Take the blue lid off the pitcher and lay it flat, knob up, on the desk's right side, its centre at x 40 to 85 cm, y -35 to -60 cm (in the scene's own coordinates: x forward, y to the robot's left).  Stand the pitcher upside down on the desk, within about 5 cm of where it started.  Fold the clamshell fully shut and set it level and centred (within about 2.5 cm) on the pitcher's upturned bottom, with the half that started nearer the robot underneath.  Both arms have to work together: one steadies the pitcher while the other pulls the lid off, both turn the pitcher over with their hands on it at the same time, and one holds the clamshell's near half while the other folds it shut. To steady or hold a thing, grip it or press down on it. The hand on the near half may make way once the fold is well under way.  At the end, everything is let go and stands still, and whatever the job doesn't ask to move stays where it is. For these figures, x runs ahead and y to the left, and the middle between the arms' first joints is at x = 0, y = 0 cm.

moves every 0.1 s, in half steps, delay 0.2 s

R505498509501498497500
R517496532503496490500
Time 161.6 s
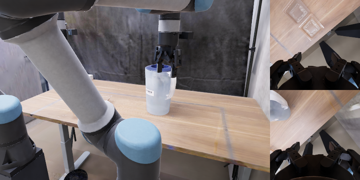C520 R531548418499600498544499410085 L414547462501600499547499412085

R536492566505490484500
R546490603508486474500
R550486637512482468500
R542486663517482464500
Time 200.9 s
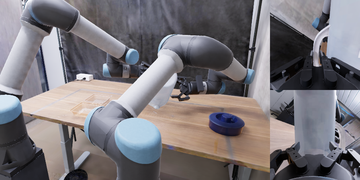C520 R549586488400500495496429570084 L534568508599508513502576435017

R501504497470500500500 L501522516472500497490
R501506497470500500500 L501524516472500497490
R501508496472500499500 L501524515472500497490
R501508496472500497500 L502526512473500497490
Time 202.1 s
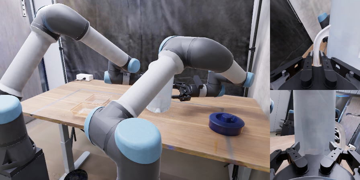C520 R549590488400500495495469595084 L533584513599511508504538408017

R501512497478500499500 L502528506480500498490
R501514496478500499500 L501528504480500498490
R501512497483500500500 L501520504485500499490
R501510497487500498500 L501518504487500498490
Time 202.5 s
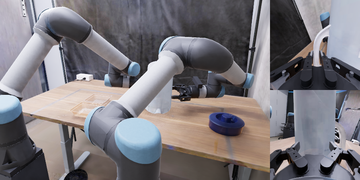C520 R549592488400500495495481598084 L533589514599511507504526404017

R501510497487500500500 L501516504489500498490
R501512497487500500500 L503520503489500498490
R501512497487500500500 L501518504489500499490
R501510497489500499500 L501516504489498499490
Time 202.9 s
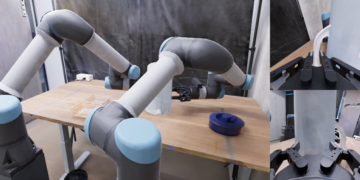C520 R549593488400500495495489599084 L533593514599511506504518402017

R501506497491500499500 L501510504493498498490
R501508497494500500500 L501508504496498499490
R501510496494500500500 L501510504496500499490
R501510496494500500500 L501512502
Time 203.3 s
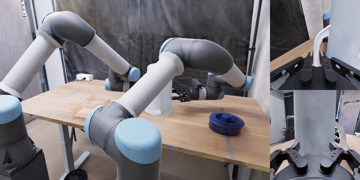C520 R549595488400500495495494600084 L533596514599511506504514401017

R501508497494500500500 L501510502495500498490
R501506497 L501508504
R501508497496500499500 L501508504496500499490
R501506497 L501506502
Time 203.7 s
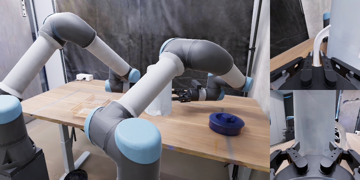C520 R549596488400500495495497600084 L533598514599511505504510401017

R501506497496500499500 L501504502496498499490
R501504497 L501504502
R501506497 L501506502
R501508497 L501504504
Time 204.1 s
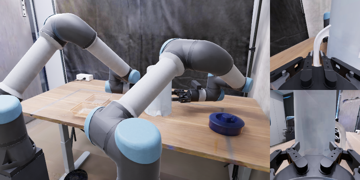C520 R549597488400500495495499600084 L533599514599511505504508400017

R501508497 L501504502
R501506497496500501500 L501504502
R501506497 L503504501
R501506497 L503504503
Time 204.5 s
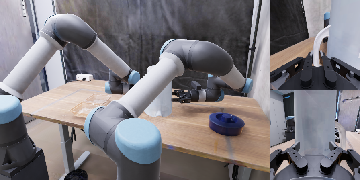C520 R549598488400500495495499600084 L533600514599511505504508400017

R501506497 L503502503
R501506497 L501502504
R501506496 L501504502
R501508496 L501504502
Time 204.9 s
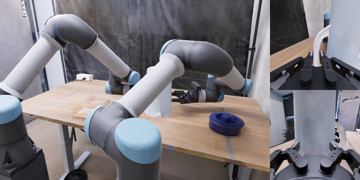C520 R549598488400500495495500600084 L533601514599511505504508400017

R501508497 L501504502
R501506497 L501504504
R501504497 L501504504
R501502497 L501504502
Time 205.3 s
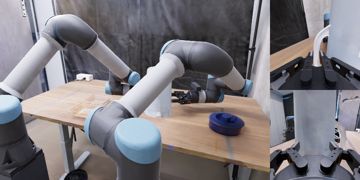C520 R549599488400500495495500600084 L533601514599510505504508400017

R501502497 L501504502
L501504502
L501504502
L501504502
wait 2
R503502497 L501504502498500501514
R505500496 L501504502498500501510
R509496497 L501504502498500501510
